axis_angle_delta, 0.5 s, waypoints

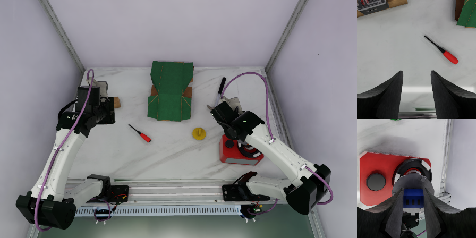R 209 -280 200, 57 -40 -72, 1 -87 50, 30. L 267 277 238, 70 0 -71, 0 -100 0, 44. Camera -184 -6 960, 51 -1 -86, -1 -100 0

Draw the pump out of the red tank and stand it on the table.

right position: 0.0 0.8 -0.1; rotation: -0.65 -0.16 -0.74 2.6; gripper: 0.0
left position: 0.0 0.0 0.0; rotation: -0.78 0.06 -0.63 0.7; gripper: 4.3
